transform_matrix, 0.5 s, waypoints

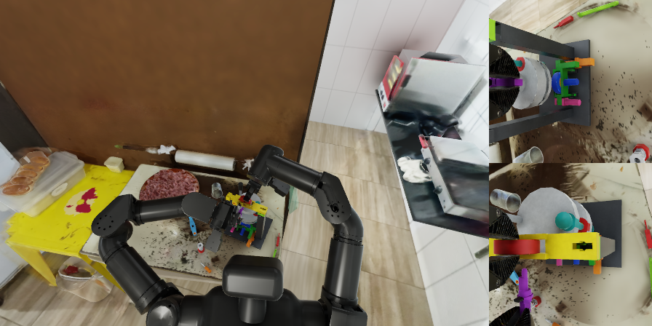R 483 20 330, 8 25 -97, -93 38 2, 18. L 391 66 294, 44 -19 -88, 39 92 0, 9. Camera -121 26 1207, 68 1 -73, 4 -100 2
right matrix: -0.369 -0.926 0.085 0.483 -0.892 0.378 0.247 0.020 -0.261 0.015 -0.965 0.330; gripper: 0.018
left matrix: -0.810 0.389 0.439 0.391 0.342 0.921 -0.186 0.066 -0.477 0.000 -0.879 0.294; gripper: 0.009

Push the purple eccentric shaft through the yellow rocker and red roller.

right matrix: -0.368 -0.926 0.081 0.482 -0.892 0.376 0.251 0.021 -0.262 0.020 -0.965 0.316; gripper: 0.000
left matrix: -0.803 0.396 0.445 0.391 0.348 0.918 -0.191 0.066 -0.485 0.002 -0.875 0.294; gripper: 0.000
